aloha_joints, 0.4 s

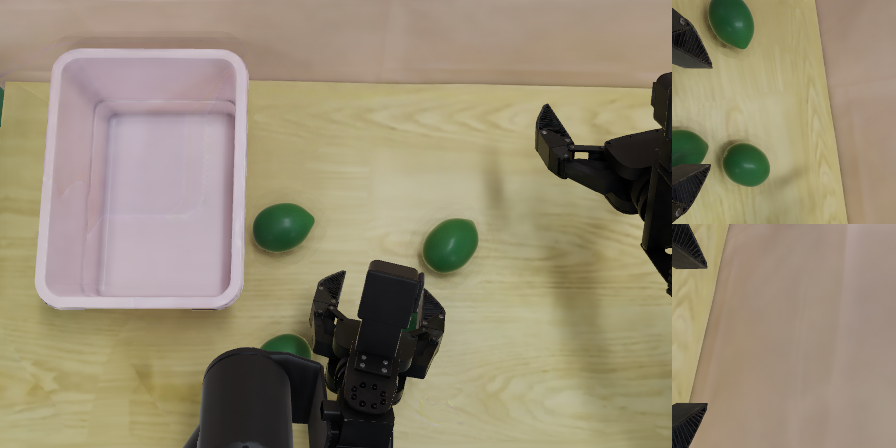R joints 0 -18 -9 -142 -48 83 -23, 477 -228 190, 79 12 -60, 16 -99 1, 108. L joints 6 15 -37 -139 68 68 77, 299 -5 104, 62 -17 -77, -27 -96 -1, 85. Camera 178 50 971, 22 -1 -98, -4 -100 0
[0.109, 0.263, -0.643, -2.422, 1.181, 1.189, 1.345, 0.79, -0.003, -0.313, -0.161, -2.470, -0.835, 1.447, -0.406, 1.00]

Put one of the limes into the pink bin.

[0.127, 0.246, -0.705, -2.385, 1.133, 1.164, 1.335, 0.78, -0.003, -0.313, -0.161, -2.470, -0.835, 1.447, -0.406, 1.00]
